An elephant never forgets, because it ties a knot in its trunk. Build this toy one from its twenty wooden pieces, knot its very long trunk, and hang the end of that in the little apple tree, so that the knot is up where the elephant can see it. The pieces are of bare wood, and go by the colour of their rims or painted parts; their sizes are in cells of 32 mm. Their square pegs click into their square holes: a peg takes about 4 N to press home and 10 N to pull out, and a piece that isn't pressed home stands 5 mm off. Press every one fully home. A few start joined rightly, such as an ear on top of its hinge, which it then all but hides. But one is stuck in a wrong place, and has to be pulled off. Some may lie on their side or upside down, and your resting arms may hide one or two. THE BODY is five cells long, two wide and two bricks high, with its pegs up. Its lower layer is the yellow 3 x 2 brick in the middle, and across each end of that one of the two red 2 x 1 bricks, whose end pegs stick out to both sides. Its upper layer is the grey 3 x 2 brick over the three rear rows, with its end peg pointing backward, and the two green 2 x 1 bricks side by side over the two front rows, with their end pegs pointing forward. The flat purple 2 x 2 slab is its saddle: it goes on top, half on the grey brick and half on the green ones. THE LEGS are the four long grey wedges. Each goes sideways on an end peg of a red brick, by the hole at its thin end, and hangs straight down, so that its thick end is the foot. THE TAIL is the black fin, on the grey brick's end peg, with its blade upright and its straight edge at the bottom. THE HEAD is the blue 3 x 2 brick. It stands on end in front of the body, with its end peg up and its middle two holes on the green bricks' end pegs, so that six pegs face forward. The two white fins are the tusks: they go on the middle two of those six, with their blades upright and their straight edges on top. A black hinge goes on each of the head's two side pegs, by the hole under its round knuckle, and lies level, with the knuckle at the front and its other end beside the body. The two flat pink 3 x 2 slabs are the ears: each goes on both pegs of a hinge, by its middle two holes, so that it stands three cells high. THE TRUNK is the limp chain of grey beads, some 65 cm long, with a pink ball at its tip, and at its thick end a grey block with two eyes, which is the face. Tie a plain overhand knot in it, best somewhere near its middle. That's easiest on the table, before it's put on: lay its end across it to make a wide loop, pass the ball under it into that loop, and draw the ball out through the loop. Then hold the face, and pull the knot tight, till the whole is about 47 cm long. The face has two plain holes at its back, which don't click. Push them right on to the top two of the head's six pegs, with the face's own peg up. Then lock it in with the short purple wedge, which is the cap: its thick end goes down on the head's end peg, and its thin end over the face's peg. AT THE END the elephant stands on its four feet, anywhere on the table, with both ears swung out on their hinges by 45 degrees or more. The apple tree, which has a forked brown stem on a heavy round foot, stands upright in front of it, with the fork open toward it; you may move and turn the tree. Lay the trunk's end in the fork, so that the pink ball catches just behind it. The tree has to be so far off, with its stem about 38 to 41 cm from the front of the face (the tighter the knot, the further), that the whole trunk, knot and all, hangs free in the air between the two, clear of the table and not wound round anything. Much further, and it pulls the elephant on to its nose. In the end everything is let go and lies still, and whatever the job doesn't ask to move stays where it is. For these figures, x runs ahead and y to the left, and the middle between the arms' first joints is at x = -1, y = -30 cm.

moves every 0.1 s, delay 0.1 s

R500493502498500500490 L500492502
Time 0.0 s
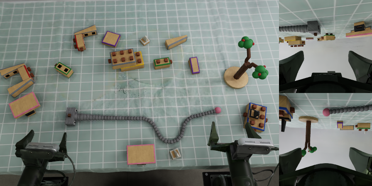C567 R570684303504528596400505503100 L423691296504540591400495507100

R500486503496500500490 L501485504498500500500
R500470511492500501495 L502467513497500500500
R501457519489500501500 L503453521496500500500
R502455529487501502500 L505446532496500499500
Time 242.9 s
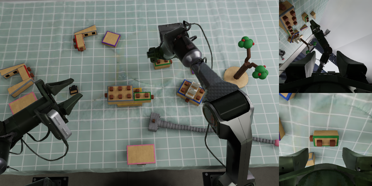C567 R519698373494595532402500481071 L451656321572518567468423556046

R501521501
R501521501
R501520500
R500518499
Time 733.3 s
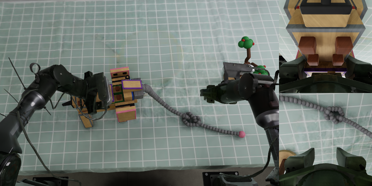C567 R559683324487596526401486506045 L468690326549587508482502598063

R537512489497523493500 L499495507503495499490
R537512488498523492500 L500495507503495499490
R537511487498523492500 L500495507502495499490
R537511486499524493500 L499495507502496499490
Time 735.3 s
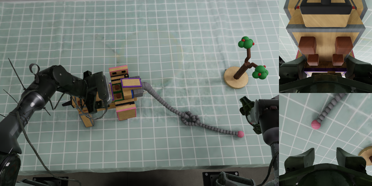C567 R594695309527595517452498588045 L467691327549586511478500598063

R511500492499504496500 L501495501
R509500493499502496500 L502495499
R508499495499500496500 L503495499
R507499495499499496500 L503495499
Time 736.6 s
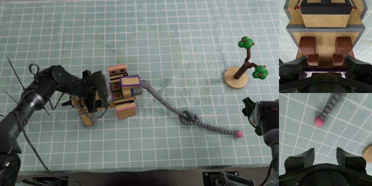C567 R596696308528594517457497590045 L467691328549586512477500597063

R505499496498499497500 L502495499
R505499496498499497500 L502495499
R505500496498498497500 L502495499
R505499496498498497500 L502495499
R504500496499499497500 L502495499
R504500496499499497500 L502495499
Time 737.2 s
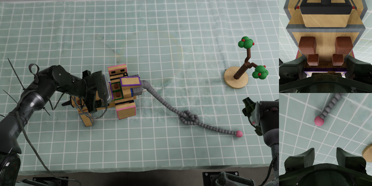C567 R596695308529594517456497590045 L467691328549586512477500597063

R504500496498499497500 L502496499
R504500497499499498500 L502496499
R503500497 L502497499
R503500497 L502497500
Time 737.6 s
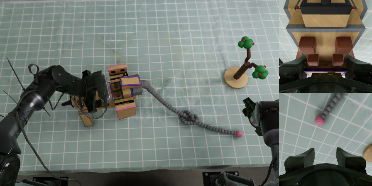C567 R596695308529594516456498590045 L467690328549586512477500597063

R503500497 L502497500
R503500497 L502497499
R503500497 L502497500
R503500497 L502497500
R503500497 L502497500
R503500497 L502497500
R502500498 L502497500
L502497500
L502498500
hold
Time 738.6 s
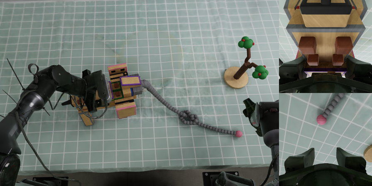C567 R597696308530594516456499590045 L467690328549586512477499597063

hold
hold
hold
hold
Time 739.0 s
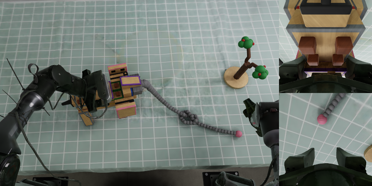C567 R597695307530594516456499590045 L467690328549586512477499597063

L502503500
L503507500
L501511497498500501490
L499514495497500502490
L497516494496500503490
L497515495497500503490
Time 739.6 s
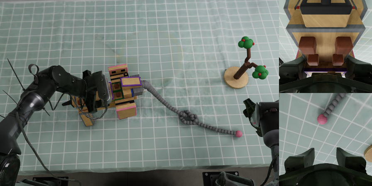C567 R597696307530594516456499590045 L467690327550586512478500597063

L497516496497501504490
L495518494496501504490
L494520493496501505490
L493522492495502506490
L493522492495502506490
L493522492495502505490
L493522492495502505490
L493522492495502505490
L493522492495501505490
L493522492495501505490
L493522492495501505490
L493522492495502505490
L493522492495502505490
R496503497 L493522492495502505490
R492508495 L493522492495501505490
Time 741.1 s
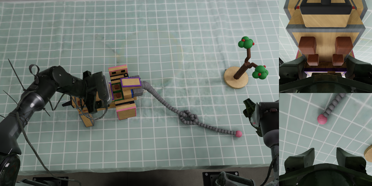C567 R597696307530594516456499590045 L467691327549586511478500597063

R488512492 L493522492495501505490
R487513492 L494521492495501505490
R488512492 L494521492495501505490
R491510494 L493521492495502505490
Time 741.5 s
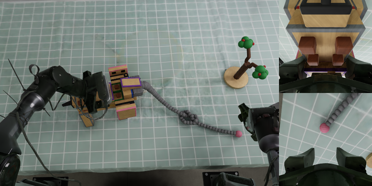C567 R593699304531594515455500589045 L467691327549586511478500597063

R493507496 L493521492495501505490
R495505498 L494521492495502505490
R495504497 L494521492495502505490
R495505497 L494521492495501505490
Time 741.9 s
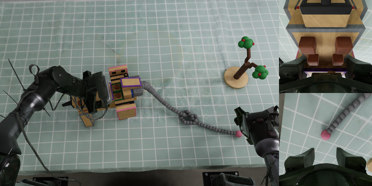C567 R591702302531594515455500590045 L467691327549586511478500597063

R495505496 L494521492495501505490
R495506496 L493521492495501505490
R496504498 L494521493495501505490
R498502499 L494521492495502505490
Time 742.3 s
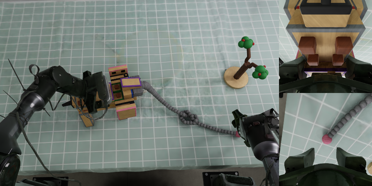C567 R589704300531594516456500590045 L467691327549586511478500597063

L493521492495502505490
L494521492495501505490
L494521492495501505490
L494521492495502505490
L494521492495502505490
L494521492495501505490
L494521492495501505490
R500505501 L494521493495502505490
R500510501 L493521492495502505490
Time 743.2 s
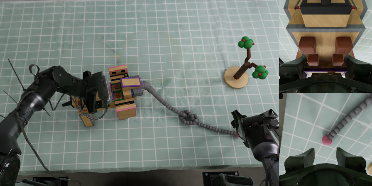C567 R589704300531594516456499590045 L467691327549586511478500597063

R500519500 L494521492495501505490
R500527500 L494521492495501505490
R500527500 L493521492495502505490
R499524500 L494521493495501505490
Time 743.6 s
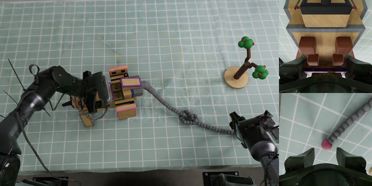C567 R589709301531593517456498590045 L467691327549586511478500597063

R499517500 L494521492495501505490
R500512500 L494521492495502505490
R500505499 L494521492495502505490
R500501498 L494521492495501505490
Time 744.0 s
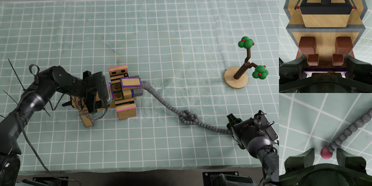C567 R589714301531593518456498590045 L467691327549586511478500597063

R500500498 L494521492495501505490
L494521492495501505490
L494521493495502505490
L494521492495502505490
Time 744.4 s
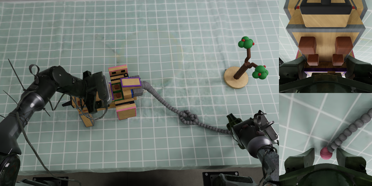C567 R589714301531593518455498589045 L467691327549586511478500597063

R500500499498500500460 L494520493495501505490
R500500499498500500460 L494520493495501505490
R500500499499500500471 L494520493495501505490
R500500499499500500478 L494520493495501505490
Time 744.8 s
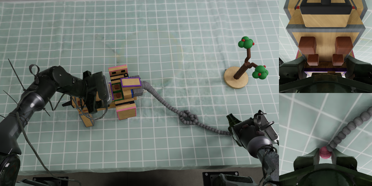C567 R589714301531594517455498589024 L467691327549586511478500597063

R501500500499500500478 L494520493495501505490
R501500500499500500478 L494520493495501505490
R501497500 L494520493495501505490
R501494500 L494520493495501505490
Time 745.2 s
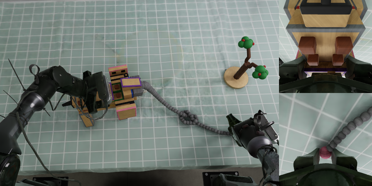C567 R589714301531594517454499589024 L467691327549586511478500597063

R501486502 L494520493495501505490
R501477503 L494520493495501505490
R499470508 L494520493495501505490
R497466511500499500490 L494520493495501505490
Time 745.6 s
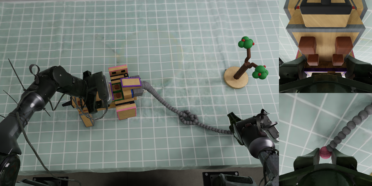C567 R589710301531594517455499589024 L467691327549586511478500597063

R494466517 L494520493495501504490
R491467522500497500490 L494520493495501504490
R490468525500497500490 L494520493495502505490
R490469526499497500490 L494520493495502505490
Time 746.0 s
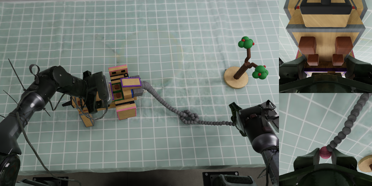C567 R586699308530594518453498588024 L467691327549586511478500597063

R490471526499496500490 L494520493495501504490
R490472526499496500490 L494520493495501505490
R490472526500495499490 L494520493495501505490
R490472526501495499490 L494520493495501504490
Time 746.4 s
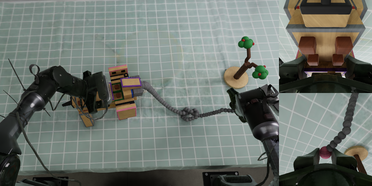C567 R583689317530593521449497586024 L467691327549586511478500597063

R491473528504495499490 L494520493495501504490
R491474530505494499490 L494520493495502505490
R491477533505494499490 L494520493495502505490
R491480535505494499490 L494520493495501504490
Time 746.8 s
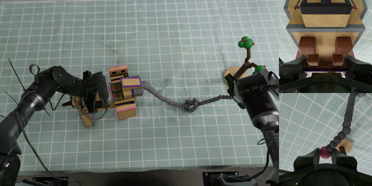C567 R579680326529592527443493582024 L467691327549586511478500597063

R491483537504494499490 L494520493495501504490
R492484538504493499490 L494520493495502505490
R492484539504493498490 L494520493495502505490
R492485539504493499490 L494520493495501504490
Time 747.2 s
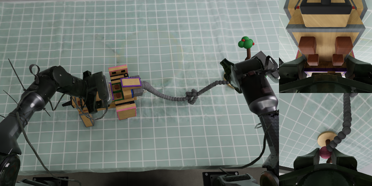C567 R576673339527590535437490577024 L467691327549586511478500597063

R496486538503493499490 L494520493495501504490
R501486537503493498490 L494520493495501505490
R513488531501493498490 L494520493495501505490
R525491525500493497490 L494520493495501504490
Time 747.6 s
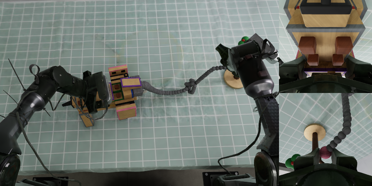C567 R574670350526588539431488571024 L467691327549586511478500597063

R535493518498494497490 L494520493495501504490
R539495514498494497490 L494520493495501505490
R541496512498494498490 L494520493495502505490
R542497511499494498490 L494520493495501504490
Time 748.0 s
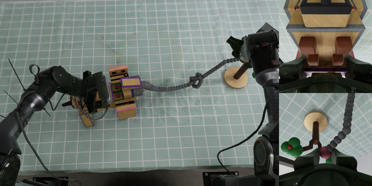C567 R586668356525589538425493566024 L467691327549586511478500597063

R542498512499495498490 L494520493495501504490
R542498513499495498490 L494520493495502505490
R540502513498495499490 L494520493495502505490
R539506511497496499490 L494520493495501504490
